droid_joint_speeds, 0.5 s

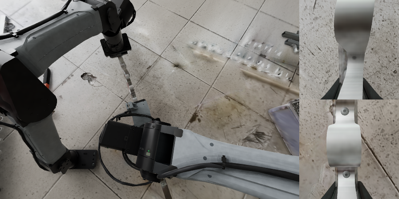R joints 77 96 71 -54 13 56, 113 13 98, 26 12 -96, 34 -94 -2, 19. L joints -27 126 110 -64 -14 -46, 437 129 94, 27 13 -95, 34 -94 -3, 19. Camera 79 -11 547, 30 1 -95, 0 -100 -1

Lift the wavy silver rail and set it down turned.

[0.26, 0.42, 0.54, -0.47, 0.04, 1.15, 0.92, -0.44, 0.29, 0.47, -0.12, 0.10, 0.40, 0.93]
